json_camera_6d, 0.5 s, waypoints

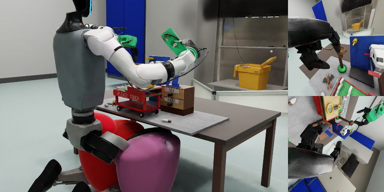R 115 -170 1116, -52 25 82, 35 -81 47, 59, tips -1 50 135, -3 119 128, -42 41 60. L -72 -174 1378, 14 95 30, -74 30 -61, 51, tips 1 -56 132, -3 -117 128, -42 -40 59. Camera 352, 0 -98 -20
{"right": {"position": [0.115, -0.170, 1.116], "rotation": [-0.779, -0.533, -0.330, 0.354, -0.809, 0.469], "gripper": 0.059, "thumb": [-0.001, 0.050, 0.135], "index": [-0.003, 0.119, 0.128], "middle": [-0.042, 0.041, 0.060]}, "left": {"position": [-0.072, -0.174, 1.378], "rotation": [0.662, 0.133, -0.738, -0.736, 0.298, -0.607], "gripper": 0.051, "thumb": [0.001, -0.056, 0.132], "index": [-0.003, -0.117, 0.128], "middle": [-0.042, -0.040, 0.059]}}

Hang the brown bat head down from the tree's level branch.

{"right": {"position": [0.115, -0.170, 1.116], "rotation": [-0.780, -0.532, -0.331, 0.353, -0.810, 0.469], "gripper": 0.065, "thumb": [-0.001, 0.051, 0.135], "index": [-0.003, 0.118, 0.128], "middle": [-0.042, 0.041, 0.060]}, "left": {"position": [-0.101, -0.101, 1.372], "rotation": [0.359, 0.165, -0.919, -0.919, 0.236, -0.317], "gripper": 0.039, "thumb": [0.002, -0.060, 0.131], "index": [-0.002, -0.113, 0.128], "middle": [-0.042, -0.040, 0.059]}}
